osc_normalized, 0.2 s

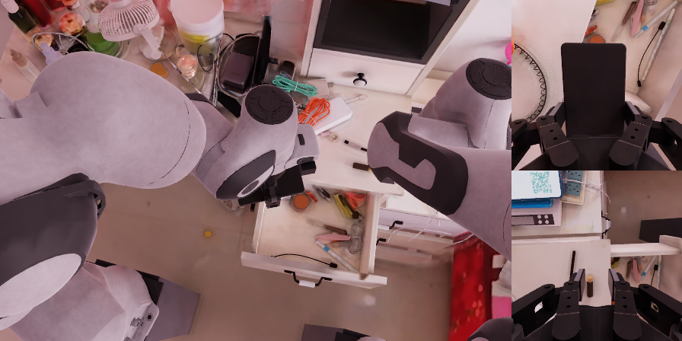R 402 -234 125, 0 0 -100, -100 -5 0, 28. L 307 30 59, -5 -2 -100, -89 -44 6, 68. Camera 43 -17 959, 30 8 -95, 26 -96 0

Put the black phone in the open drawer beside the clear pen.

[-0.023, -0.110, 0.058, 0.000, 0.000, 0.000, 0.34, -0.059, -0.143, -0.001, -0.004, 0.009, 0.079, 0.36]
